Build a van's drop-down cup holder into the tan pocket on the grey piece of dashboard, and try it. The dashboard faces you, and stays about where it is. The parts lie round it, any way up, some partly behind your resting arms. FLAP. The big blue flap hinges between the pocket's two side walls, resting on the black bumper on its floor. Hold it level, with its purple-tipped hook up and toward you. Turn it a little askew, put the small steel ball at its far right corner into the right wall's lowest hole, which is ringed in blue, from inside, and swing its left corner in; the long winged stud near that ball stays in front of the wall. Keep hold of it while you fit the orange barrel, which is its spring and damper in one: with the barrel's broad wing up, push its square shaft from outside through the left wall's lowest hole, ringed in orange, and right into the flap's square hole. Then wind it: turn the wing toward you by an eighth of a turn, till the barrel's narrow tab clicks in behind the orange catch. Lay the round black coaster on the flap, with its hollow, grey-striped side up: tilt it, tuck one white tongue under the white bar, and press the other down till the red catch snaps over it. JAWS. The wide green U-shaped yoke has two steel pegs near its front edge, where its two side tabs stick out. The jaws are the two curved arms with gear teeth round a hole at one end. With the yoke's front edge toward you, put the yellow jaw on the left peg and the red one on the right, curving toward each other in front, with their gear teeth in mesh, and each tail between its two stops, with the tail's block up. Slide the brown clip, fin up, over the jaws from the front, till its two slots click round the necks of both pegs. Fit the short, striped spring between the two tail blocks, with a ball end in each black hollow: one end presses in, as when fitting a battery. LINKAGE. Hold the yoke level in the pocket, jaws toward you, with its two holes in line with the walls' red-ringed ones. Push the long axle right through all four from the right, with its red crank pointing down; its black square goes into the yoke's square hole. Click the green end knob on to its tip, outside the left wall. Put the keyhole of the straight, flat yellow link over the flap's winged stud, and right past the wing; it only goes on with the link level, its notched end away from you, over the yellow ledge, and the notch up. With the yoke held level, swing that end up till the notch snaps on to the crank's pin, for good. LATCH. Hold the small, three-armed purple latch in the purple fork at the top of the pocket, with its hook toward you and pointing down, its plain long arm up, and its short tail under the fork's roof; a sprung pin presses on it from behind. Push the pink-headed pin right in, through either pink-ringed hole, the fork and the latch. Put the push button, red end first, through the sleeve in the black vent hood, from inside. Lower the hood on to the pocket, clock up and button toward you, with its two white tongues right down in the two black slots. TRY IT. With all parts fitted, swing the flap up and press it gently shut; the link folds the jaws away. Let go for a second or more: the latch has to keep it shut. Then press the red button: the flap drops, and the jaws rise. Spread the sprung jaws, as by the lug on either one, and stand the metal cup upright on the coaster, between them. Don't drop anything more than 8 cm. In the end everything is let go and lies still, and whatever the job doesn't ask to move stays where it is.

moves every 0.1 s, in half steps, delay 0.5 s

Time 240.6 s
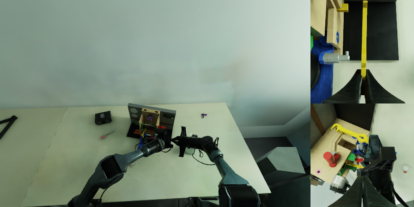C549 R525691344435564540487543411000 L510721354511588546598499478004

L494488505
L494490503
L496494502
L496498500
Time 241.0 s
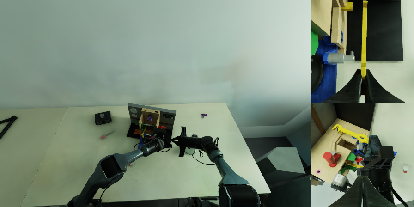C549 R525691344435564540487543411000 L509722354510588545598500479004

hold
hold
hold
hold
L494498503498498502496
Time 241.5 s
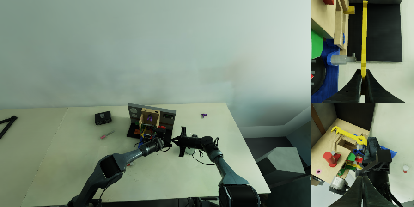C549 R525691344435564540487543411000 L508720354511588546598499479004

L490498505
L488498505
L491496507
L491498507
L489500507500500502496
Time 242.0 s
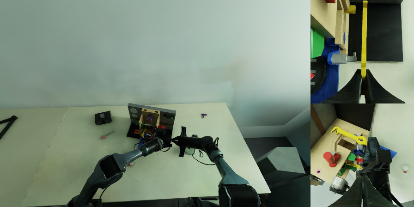C549 R525691344435564540487543411000 L508721354510588546598499480004

L483500510
L481500510
L485500510
L489502509502500502496
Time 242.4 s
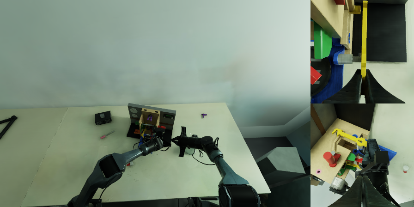C549 R525691344435564540487543411000 L506720354509589545598500481004

L485502512
L483502512
L481502512
L479504512500498504497
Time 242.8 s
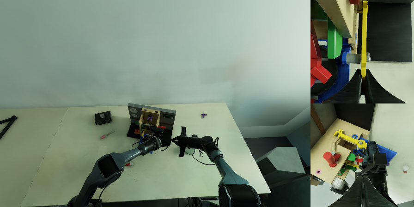C549 R525691344435564540487543411000 L504720355508589545598501481004

L479504512
L479504512
L485502510
L491502507500500502496
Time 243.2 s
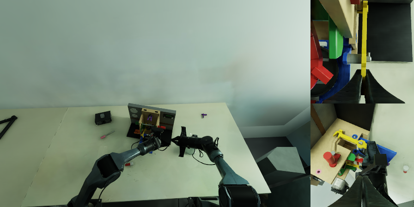C549 R525691344435564540487543411000 L504720355509589545598500480004

L493502507
L496500504
L500500500500500500496
L502500500
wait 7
L500500500500496500496
hold
hold
hold
hold
L500500502500500500514
L500500502500500500513
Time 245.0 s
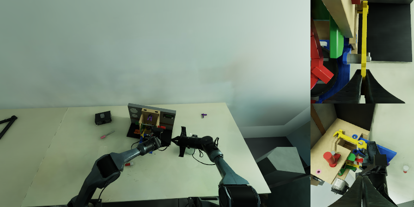C549 R525691344435564540487543411000 L504720355509589545598499481004

L500500502500500500508
hold
hold
hold
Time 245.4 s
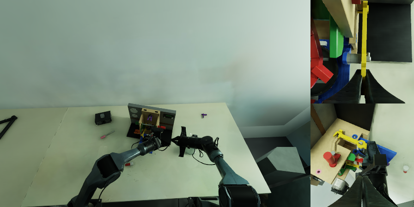C549 R525691344435564540487543411000 L504720355509589545598500482007

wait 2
L501486492
L500470482
R490504515504504498500 L499448474507500491500
R481510530509506493500 L499428468516500482500
R468518543513510489500 L482426480522500484500
R461524552516512484500 L468428497529500487500
R465522546515510486500 L463440508525500491500
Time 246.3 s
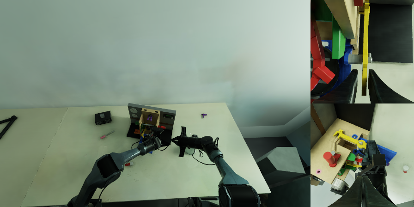C549 R525691344435564540487543411000 L504720355508589545598500483016

R466522540515510486500 L452450517524500496500
R467524536512510485500 L438456524522498500500
R465526532512510483500 L430458527524498500500
R467526528512512481500 L427476530522500500500
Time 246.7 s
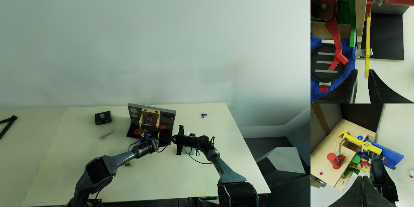C549 R521693349440564547485549414000 L500708352513583554598495483016

R468526523512512481500 L425496530520504500500
R470528519512512481500 L425510530518506502500
R467532513513512474500 L438514524514506501500
R465536510515514468500 L452512519512504499500
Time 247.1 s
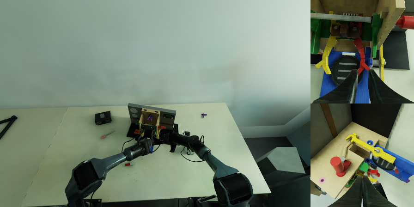C549 R515697355448565555485556419000 L490701356513575565599498483016

R468538499516516464500 L475504509508504497500
R475534493514516464500 L490498501
R485526491511512473500 L500494496
R491518489509508475500 L502496496
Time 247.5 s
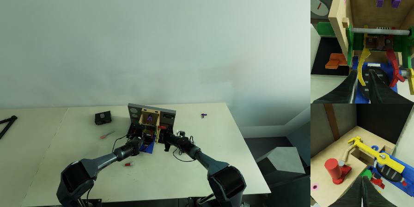C549 R511701358457566561486562423000 L479701361512569571598501482016

R493516487508506477500 L499496494
R495514486508506477500 L499498494
R495514486508504479500 L500498496
R495512486506504481500
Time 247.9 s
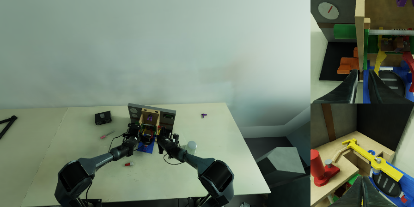C549 R505707358476567570493571430000 L474703363514566574598501480016

R495510486506504483500
R496508484506504483500
R499506488507502485500
R499504494503500490500
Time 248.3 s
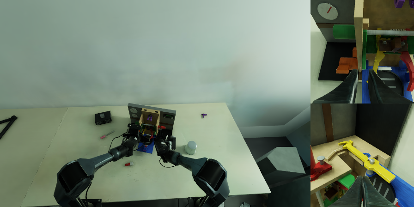C549 R504709356485567573497573432000 L474702363515566574598500480016

R500502498501500494500
hold
hold
R498502498
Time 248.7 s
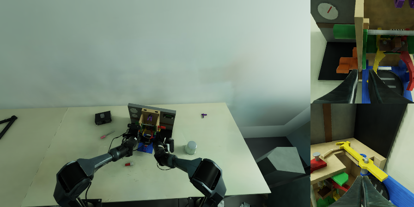C549 R503710354493565575502576435000 L474702362515566574598500480016

hold
hold
hold
hold
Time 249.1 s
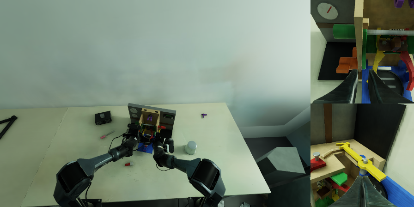C549 R504710354495565576502576435000 L474702362515566574598500480016

hold
L500504504
L501506508
L504514518
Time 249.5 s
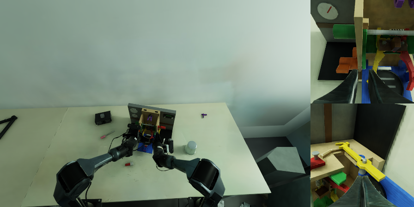C549 R503711353495565576504576435000 L474702362515566574598500480016

L503524526
L503526532
L505522532
L504514524
L502508516
L501504510
L501502508
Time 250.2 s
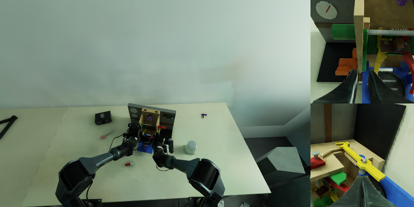C549 R503711353495565576504576435000 L475705365515566574598500479016

R500506500 L501502508
R498512500 L501502508
R498520498 L501502506500498500484
R500526498 L500502502500500500484
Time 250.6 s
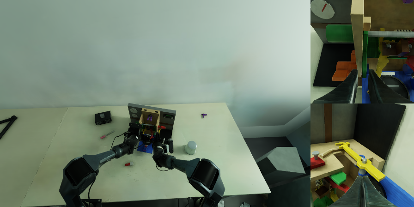C549 R503711353495565576504576435000 L475707367516566574598500479016

R502530496 L496502502498498502495
R505534493 L496502500498498502495
R511536493 L496498498492498503495
R514536495 L498496496484498502495
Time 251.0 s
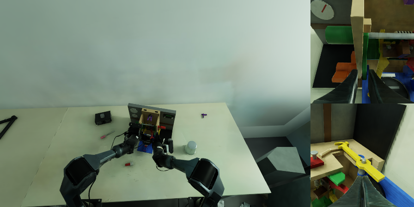C549 R503712353495565576504576435000 L476707367516566574598500479011

R514532499 L497494494476500504495
R514530501 L497490492475500507495
R515524505 L497492492475500507495
R517522506 L497494492476500504495
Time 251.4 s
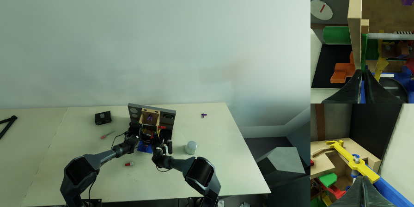C549 R502715354494565576504576436000 L476707367516566573598500479005

R517520508 L497498494484502502495
R515518509 L498500498492502501495
R517518508
R517518508
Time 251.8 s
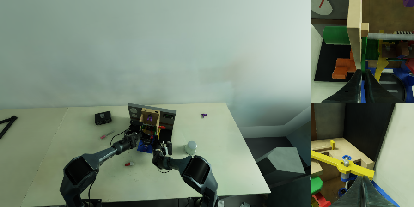C549 R502720354493564576505576436000 L476705366512576564598501480006

R517516506
R517516506
R517516506
R517516506
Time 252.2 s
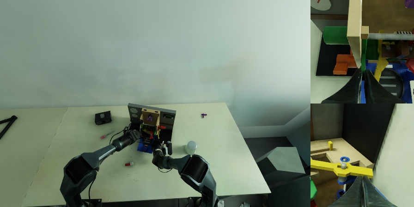C549 R502721354493564577505577436000 L476705366512580559598500480006

R517516506
R517516506
R514510499
R511504493
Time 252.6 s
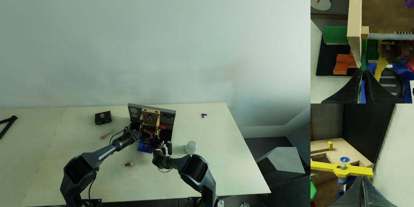C549 R502721354493564577504577436000 L476705366512580559598500479006

R511500489
R509498485
R506492483
R504488483
R504486483
R505488485
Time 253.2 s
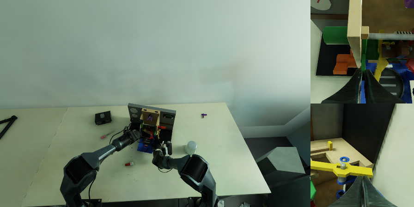C549 R502721354493564576505577436000 L476705366512580559598500480006

R507490487
R509492491
R509494493
R510496495
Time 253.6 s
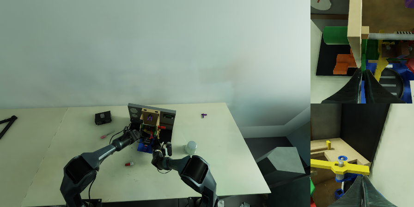C549 R502721352494565576505576435000 L475705366512580559598500480006

R510498495
R510496495
R510496495
R508498497
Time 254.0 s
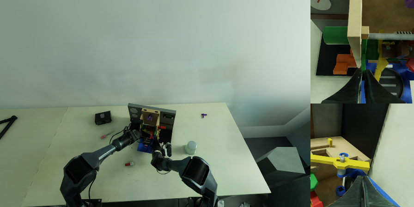C549 R501720351494565576505576435000 L475705366512580559598500480006

R506500497
hold
hold
hold
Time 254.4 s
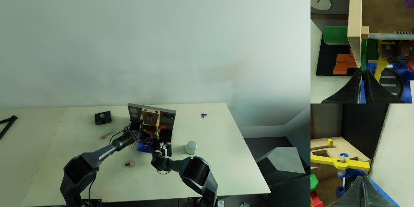C549 R502719351495565576504576435000 L475705366512580559598500480006

hold
R501486486 L500500498500500500514
R501472470 L500500498500498500508
R507460467500496496520
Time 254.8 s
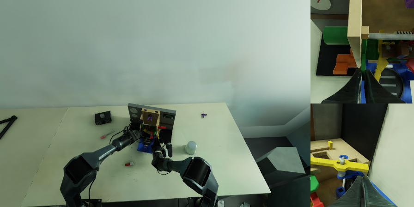C549 R502719351495565576504576435000 L475705366512580559598500480006

R513454474497490492520 L506498497
R525470511494482484512 L505480487
R535488545492474481500 L502464478
R527502543492478485500 L500464480
R527500549493474487500 L489454473498504502516
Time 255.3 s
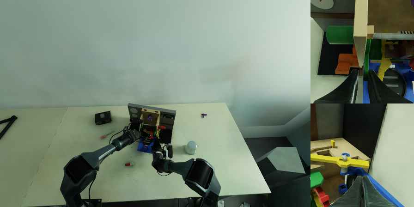C549 R502716348495565576503576435003 L475705366511580558598500481014

R528492559497468486500 L480446466494506505516
R521488552499472490500 L485454469494504505507
R528484553501470488500 L466480481487508509500
R534480555503468488500 L445504496481514514500
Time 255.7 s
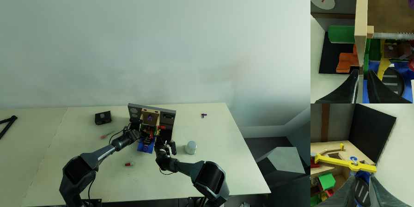C549 R509712351494568573516573433019 L474702365511580559598500481013

R529480549503470490500 L446510500481514514500
R535476549507470489500 L442512502481518512500
R541474550509466487500 L440516502479520510500
R537476544509470489500 L448516503481518508500
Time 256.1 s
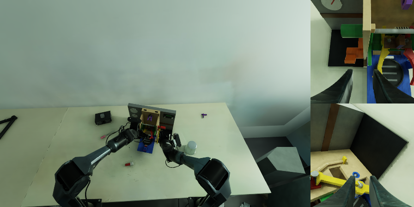C549 R514712357490571570528569434019 L471697361509582556598504479028

R545472542511468487500 L446520502480520504500
R550468541511468487500 L442524502480522500500
R546470537511470489500 L450520503484522500500
R548470537513470487500 L446522504485524495500
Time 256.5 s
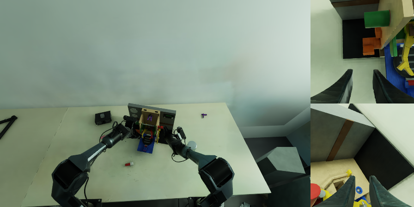C549 R523710366485571569544567440019 L459700361505590544595510470028

R554470539514468484500 L440522506485526493500
R546472533513472487500 L450518505489522493500
R546474535513474487500 L446522506491524489500
R548480539512474485500 L442522506495524486500
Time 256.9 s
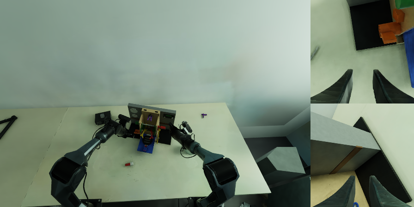C549 R533707372480570569557566450019 L447704362506594532591508459028

R542486534509474485500 L452520505497522486500
R542494538506476483500 L448522503498522484500
R545498542506476481500 L442528502500524482500
R538500536505478485500 L452526499502522484500
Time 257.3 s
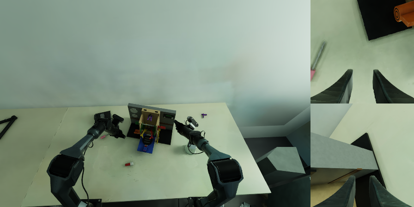C549 R542703377476567571568563463019 L437708362512596524586502449028

R541506542502480484500 L448526501506522483500
R543510548500480482500 L444528502512522481500
R537512542498484484500 L454524503512520483500
R543520544496486482500 L448524505516518484500
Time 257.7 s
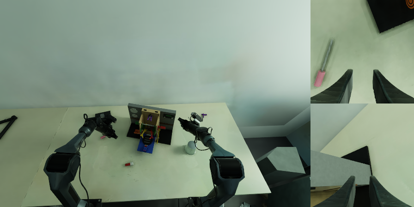C549 R550701383475566571577558474019 L426711364522595521579495439028

R547528549494488481500 L443524508522518484500
R545526544492492483500 L452522507521516486500
R553530543492494483500 L452520507523514488500
R559534542490496481500 L454520507525512489500
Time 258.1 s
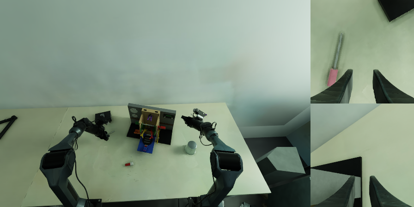C549 R557702390475567570585550483019 L415716364533592522571491430028

R558534540492496481500 L462518506525512489500
R566536537490498479500 L474512505517506492500
R570536535490498479500 L490506503510502495500
R574536535492500479500 L500500502506500497500
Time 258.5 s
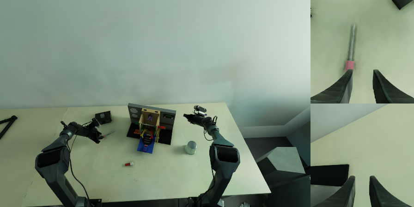C549 R563705396478571567590541487019 L406719365541587527565493424028

R580536532492502477500 L506500501
R581536530492502477500 L506500501
R579534526490504479500 L506500501
R562526518492504483500 L506500501
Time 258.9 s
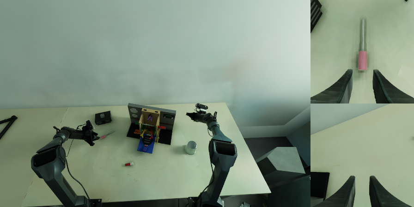C549 R572710403485576564595530487019 L399722366546582535561499421028

R556522512493504487500 L504500502
R549518509495504488500
R545516509495504488500
R541514508495504490500
